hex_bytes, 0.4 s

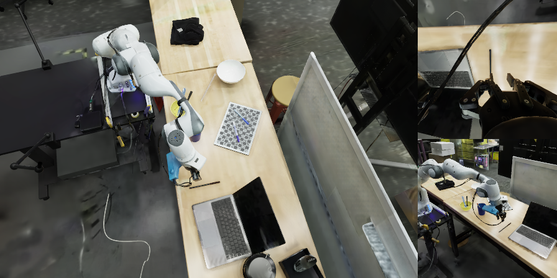R -53 1295 473, 22 97 -9, -18 13 97, 45. Camera 1371, 0 89 46, 100 0 0

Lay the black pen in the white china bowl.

81F7AA8A681776A821801
